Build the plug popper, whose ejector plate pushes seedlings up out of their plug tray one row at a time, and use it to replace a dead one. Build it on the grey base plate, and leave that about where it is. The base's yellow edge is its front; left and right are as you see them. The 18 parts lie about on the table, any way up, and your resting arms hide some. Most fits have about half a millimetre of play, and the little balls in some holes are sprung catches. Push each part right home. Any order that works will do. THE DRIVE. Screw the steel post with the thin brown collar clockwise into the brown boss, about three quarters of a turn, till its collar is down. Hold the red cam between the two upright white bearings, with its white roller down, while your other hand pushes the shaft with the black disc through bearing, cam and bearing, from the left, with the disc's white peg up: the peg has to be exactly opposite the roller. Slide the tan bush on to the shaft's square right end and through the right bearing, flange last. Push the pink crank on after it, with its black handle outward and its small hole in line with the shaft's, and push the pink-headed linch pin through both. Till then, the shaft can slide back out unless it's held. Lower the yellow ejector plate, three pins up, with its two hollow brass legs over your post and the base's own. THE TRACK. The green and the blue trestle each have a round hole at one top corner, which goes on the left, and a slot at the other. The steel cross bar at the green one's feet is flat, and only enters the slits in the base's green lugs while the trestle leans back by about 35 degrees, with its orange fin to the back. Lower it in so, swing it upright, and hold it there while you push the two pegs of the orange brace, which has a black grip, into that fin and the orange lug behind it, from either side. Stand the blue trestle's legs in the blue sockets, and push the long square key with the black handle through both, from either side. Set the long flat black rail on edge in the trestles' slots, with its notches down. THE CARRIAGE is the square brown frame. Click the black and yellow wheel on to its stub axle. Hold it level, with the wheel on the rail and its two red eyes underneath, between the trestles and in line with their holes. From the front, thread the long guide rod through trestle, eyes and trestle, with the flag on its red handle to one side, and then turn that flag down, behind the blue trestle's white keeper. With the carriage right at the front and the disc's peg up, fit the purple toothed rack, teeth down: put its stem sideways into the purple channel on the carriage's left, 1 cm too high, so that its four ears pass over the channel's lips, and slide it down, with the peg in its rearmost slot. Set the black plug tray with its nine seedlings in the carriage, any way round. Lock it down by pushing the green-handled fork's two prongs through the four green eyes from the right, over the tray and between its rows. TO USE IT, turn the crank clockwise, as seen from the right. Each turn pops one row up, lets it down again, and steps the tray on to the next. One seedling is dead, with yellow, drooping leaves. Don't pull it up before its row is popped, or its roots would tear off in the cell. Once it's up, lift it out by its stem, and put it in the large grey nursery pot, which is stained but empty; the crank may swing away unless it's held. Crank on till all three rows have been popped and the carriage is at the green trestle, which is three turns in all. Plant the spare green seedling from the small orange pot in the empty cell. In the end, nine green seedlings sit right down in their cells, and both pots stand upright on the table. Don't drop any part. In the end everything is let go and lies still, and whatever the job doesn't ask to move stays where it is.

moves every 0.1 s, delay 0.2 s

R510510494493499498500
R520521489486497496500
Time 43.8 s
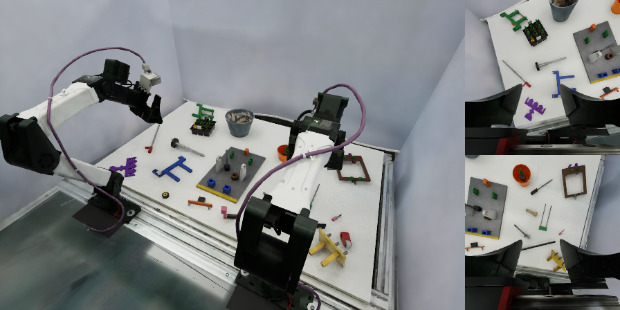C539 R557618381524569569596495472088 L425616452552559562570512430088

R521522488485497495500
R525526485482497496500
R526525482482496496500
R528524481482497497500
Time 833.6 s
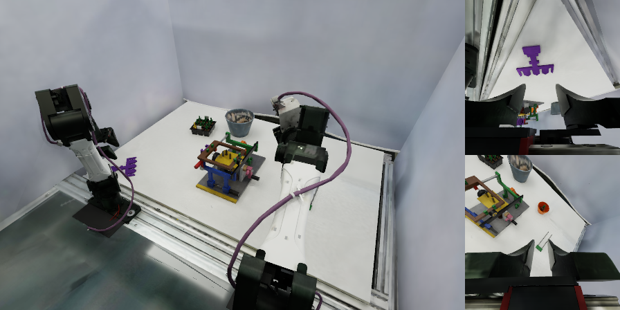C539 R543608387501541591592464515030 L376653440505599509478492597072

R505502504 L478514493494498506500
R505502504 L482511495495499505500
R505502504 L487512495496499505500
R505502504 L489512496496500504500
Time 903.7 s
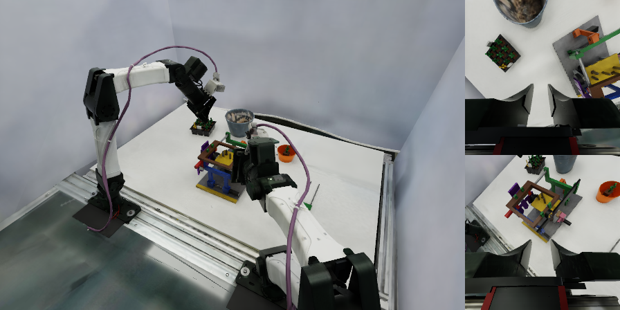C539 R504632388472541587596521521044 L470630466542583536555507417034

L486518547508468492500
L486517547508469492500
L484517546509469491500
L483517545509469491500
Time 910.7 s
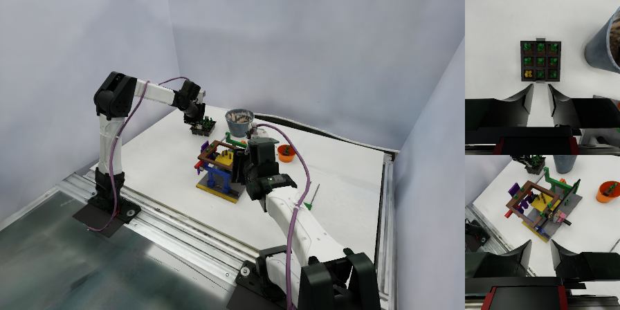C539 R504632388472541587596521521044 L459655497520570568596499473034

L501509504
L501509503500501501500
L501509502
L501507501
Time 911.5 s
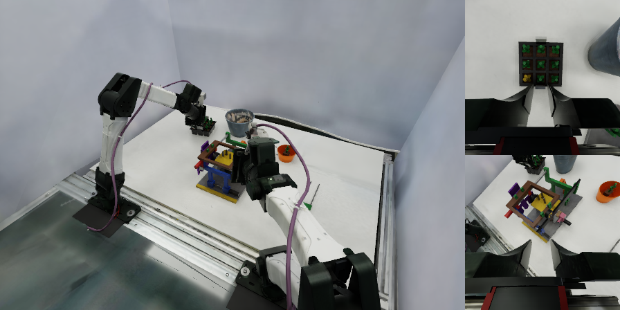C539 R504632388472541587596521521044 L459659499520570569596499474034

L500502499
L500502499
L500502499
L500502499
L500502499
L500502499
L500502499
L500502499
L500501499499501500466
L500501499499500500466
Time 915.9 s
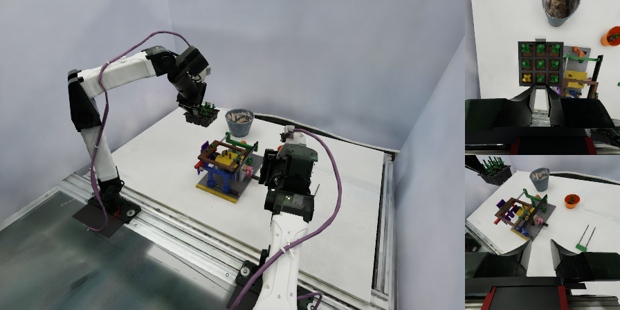C539 R525622381487527595598518509044 L467609444521577561592505462022

R501508499 L505470464507496494490
R501508499 L508474465507496493490
R501508499 L512480466507496493490
R501508499 L508485477506496495490
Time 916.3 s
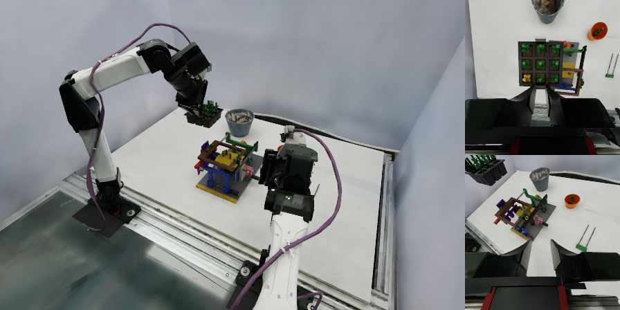C539 R525622381487527595598518509044 L470601430525574562592502460022

R501508499 L511488480506496493490
R501508499 L514492480506497493490
R501506499 L520493476506498491490
R500503499 L519493477506500492490
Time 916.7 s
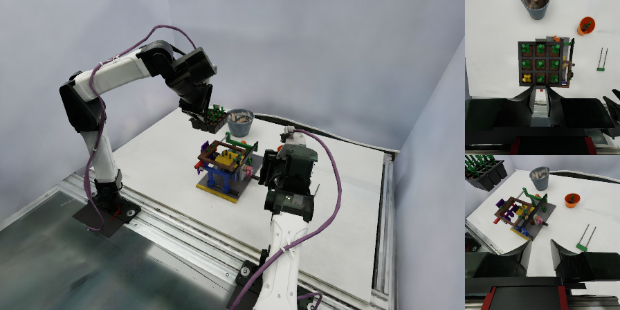C539 R525623380487528595598519508044 L476601420529573562591500458022

L519502481505500493490
L519509486505499493490
L520516487506499494490
L517515490506499495490
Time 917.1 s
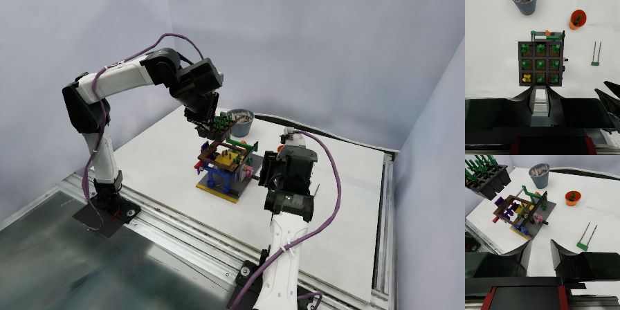C539 R525624380486529595598519508044 L481603410533573560589498454022

L514514492505499495490
L510511498505498494490
L506510501506497495490
L504506501506497495490
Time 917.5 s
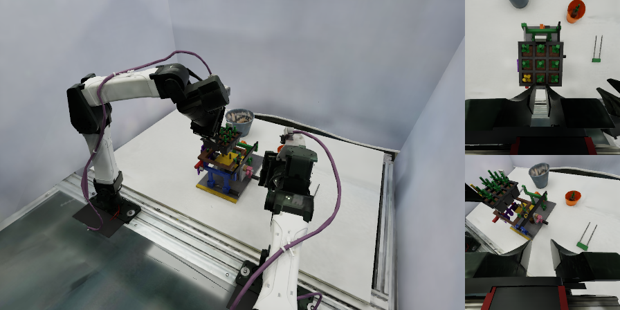C539 R525624380486529595598519508044 L485612406533573560588499452022

L501500502506497495490
L499497504506497495490
L497497505506497496490
L495496505506497496490
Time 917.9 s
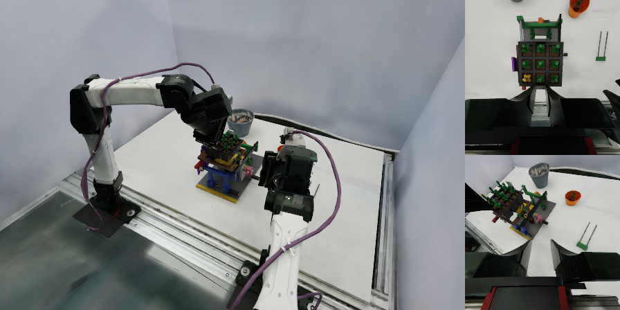C539 R525624380487530595598519508044 L486618405532574560588501452022

L495494505506497495490
L498490504505498495490
L501486504504499494490
L500486503503499495490
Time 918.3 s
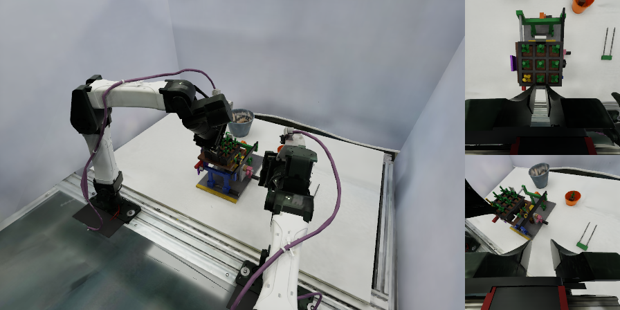C539 R525624380487529595598519508044 L486622405530574560588503453022

L500486503503499495490
L500486502503499495490
L500486502503499495490
L500486502503499495490
L500486502503499495490
L500486502503499495490
L500486502503499495490
L500486502503499495490
L500486502503499495490
L500486502503499495490
L500487503503499495490
L499487502503499495490
L499487502503499495490
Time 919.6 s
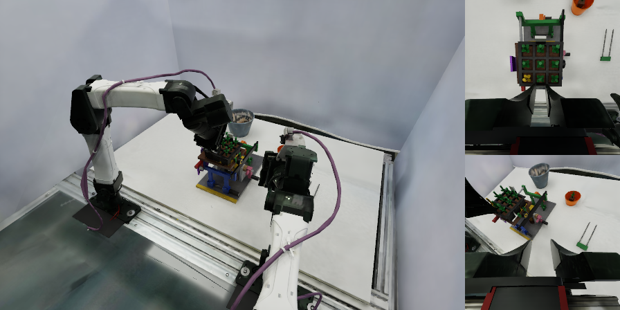C539 R525624380487529595598519508044 L486621405531573560588502453022

L498488502503499496490
L498489502503499496490
L498490502503499497490
L498490502503499497490
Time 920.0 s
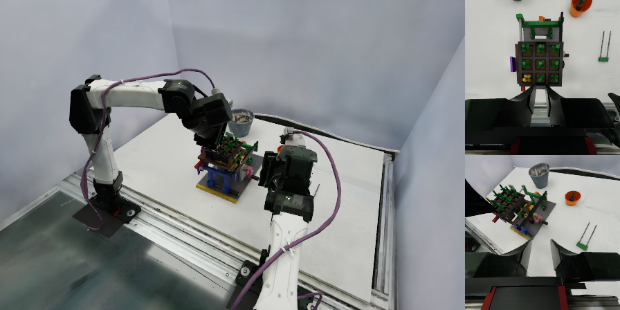C539 R525624380487529595598519508044 L486621405532573561588501453022

L498490502502499497490
L498491502502499497490
L498491502502499497490
L498491502502499497490
L498491502502499497490
L498491502502499497490
L498491502502499497490
L499493502502500498490
L500497501
hold
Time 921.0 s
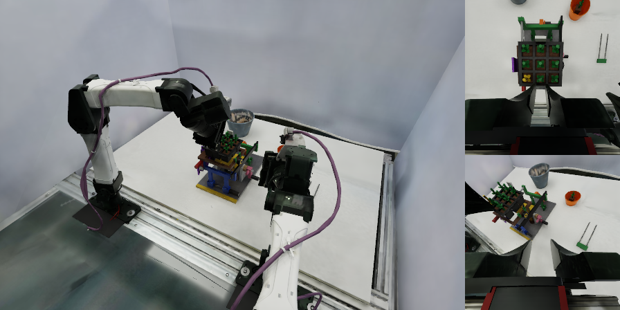C539 R525624380487529595598519508044 L486619405533571562588500453022

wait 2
L501503501500499500490
L502504501
L502506502
L501508502
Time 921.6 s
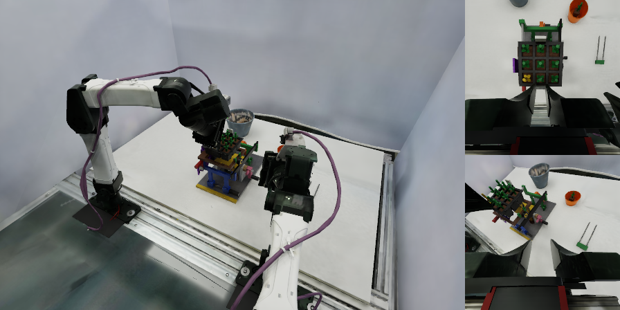C539 R525624380487529595598519508044 L486618406534570562588499453022

L501508502
L500508502
L499506502
L499506502
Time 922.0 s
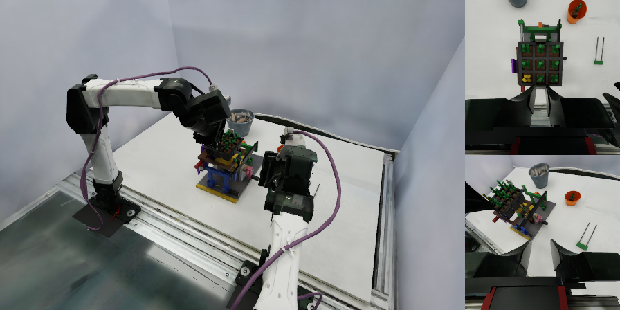C539 R525624380487529595598519508044 L487618406534570562588498453022

L499506502
L499506502
L499506502
L499506502
L499506502
L499506501
L499506501
L499505500
L500504501
L500503500
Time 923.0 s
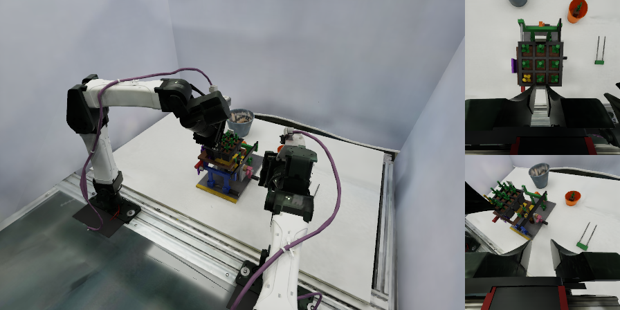C539 R525624380487529595598519508044 L486619406534570562588499453022

L500502500
L500502500
L500502500
L500503500
L500502500
L500502500
L500502501
L500503501
L500503501
L500502500
L500503500
L500503500
L500503500
L500503500
L500503500
L500502500
L500502500
L500502500
L500502500
L500502500
L500502500
L500502500
L500502500
L500502500
L500502500
L500502500
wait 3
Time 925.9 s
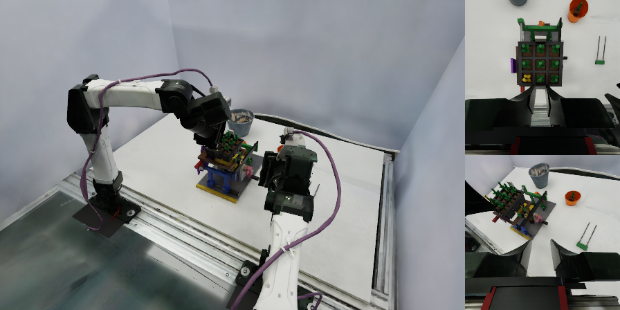C539 R525624380487529595598519508044 L487619406534570563589499454022

L500502500499500499490
L502505500
L502508500
L503509500
L503507500
